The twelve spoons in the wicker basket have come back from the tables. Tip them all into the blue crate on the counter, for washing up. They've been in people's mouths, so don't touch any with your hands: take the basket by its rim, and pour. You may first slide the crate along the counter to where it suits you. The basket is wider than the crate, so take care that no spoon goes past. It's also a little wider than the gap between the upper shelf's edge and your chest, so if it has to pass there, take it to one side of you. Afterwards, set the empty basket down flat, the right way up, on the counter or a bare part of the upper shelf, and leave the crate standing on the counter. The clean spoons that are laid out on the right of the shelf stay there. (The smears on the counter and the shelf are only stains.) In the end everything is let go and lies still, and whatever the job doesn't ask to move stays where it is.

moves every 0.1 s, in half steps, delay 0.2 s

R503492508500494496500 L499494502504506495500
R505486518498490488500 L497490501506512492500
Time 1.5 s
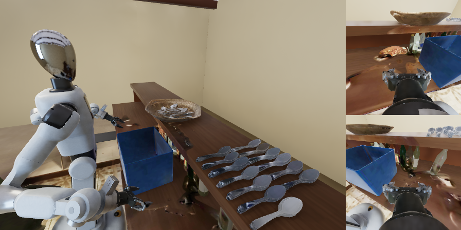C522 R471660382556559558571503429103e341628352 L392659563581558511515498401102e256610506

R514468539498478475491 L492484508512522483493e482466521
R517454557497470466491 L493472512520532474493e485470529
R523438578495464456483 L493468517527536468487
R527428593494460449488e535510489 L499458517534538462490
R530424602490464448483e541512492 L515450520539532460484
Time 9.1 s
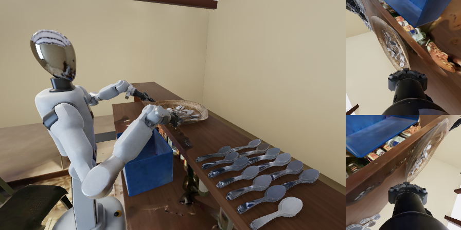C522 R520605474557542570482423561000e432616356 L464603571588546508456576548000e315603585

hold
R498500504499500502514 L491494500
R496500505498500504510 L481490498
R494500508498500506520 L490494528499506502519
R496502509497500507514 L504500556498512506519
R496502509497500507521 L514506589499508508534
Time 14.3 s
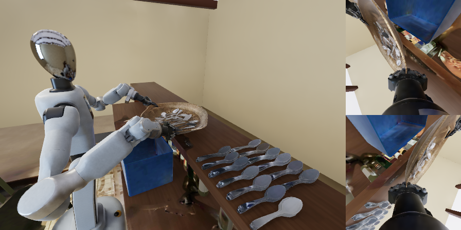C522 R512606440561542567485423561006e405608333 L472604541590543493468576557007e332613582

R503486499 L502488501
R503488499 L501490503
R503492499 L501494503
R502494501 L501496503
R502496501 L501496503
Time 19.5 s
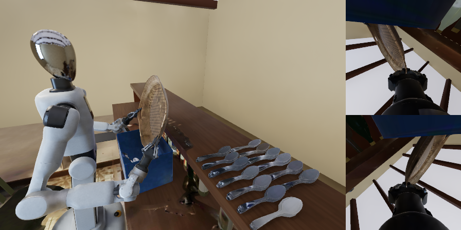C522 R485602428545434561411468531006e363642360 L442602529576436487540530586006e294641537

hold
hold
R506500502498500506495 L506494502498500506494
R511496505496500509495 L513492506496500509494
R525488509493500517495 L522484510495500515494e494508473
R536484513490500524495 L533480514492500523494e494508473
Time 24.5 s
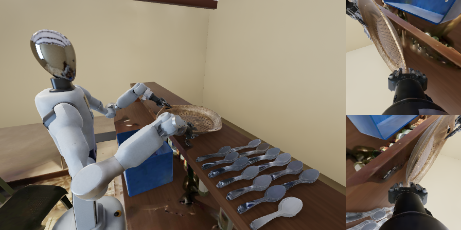C522 R538614450556551566494424564029e430606347 L498612552584553491460574554029e360625568

R469474465500500500508 L454474506500500500507
R457468453498500499509 L437466503501500498509e453480534
R443470449498500499505e444426428 L427466497501500498505e439474539
R444476454e438410427 L428472495
R446484459 L434480487
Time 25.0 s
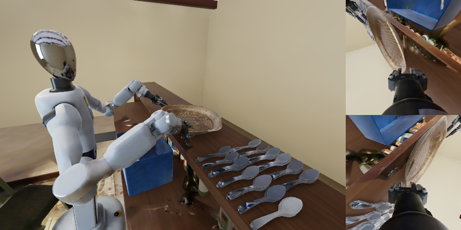C522 R529606441556550566494423563039e423596337 L485605553585552491460575553039e353622573

R459494474 L455488489
R474500480 L470492494e465472526
R486504492 L486498498e475472522
R496506494e496490498 L496502500
R498504499 L500502496
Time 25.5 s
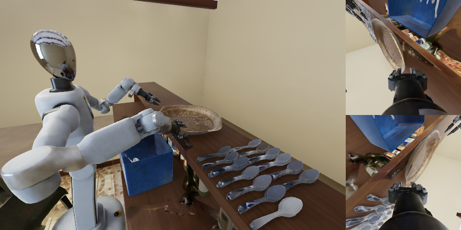C522 R521603434557550565494424564039e412576326 L474601552585552491460574553039e343618578

hold
hold
hold
hold
hold
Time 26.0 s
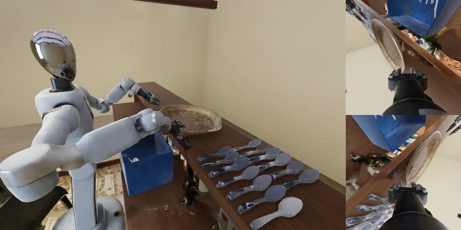C522 R520604434556551565494424565039e411575326 L474601551585552491460574554039e342618579

hold
hold
hold
hold
hold
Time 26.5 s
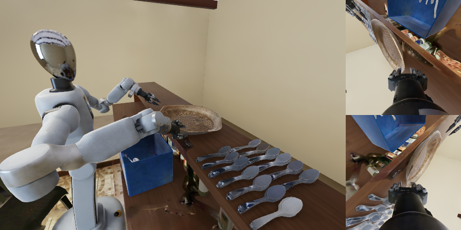C522 R520604434556551565494424564039e411575326 L474602551585552491460574554039e342618579

hold
hold
hold
hold
hold
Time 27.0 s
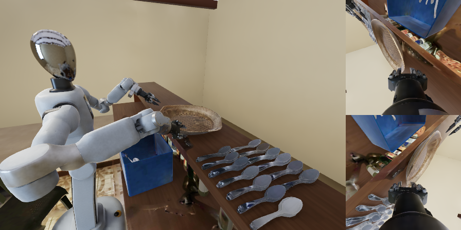C522 R520604434556551565494424565039e411575326 L474602551585552491460574554039e342617579

done
